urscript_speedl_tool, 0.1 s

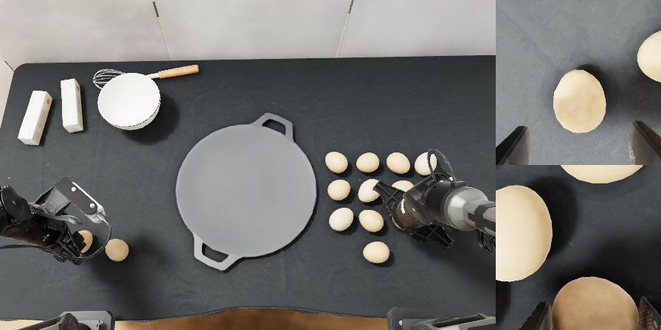R 296 839 228, 13 99 11, 69 -1 -72, 47. L -351 789 185, 5 100 7, 78 0 -63, 56. Camera 866, -2 92 38, 100 2 0

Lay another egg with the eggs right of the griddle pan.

speedl(in_tool([0.021, -0.008, -0.085, 0.09, 0.06, 0.00]), a=5) # right
rq_move(96) # right
speedl(in_tool([-0.001, 0.006, 0.072, 0.00, 0.00, 0.00]), a=5) # left
rq_move(110) # left
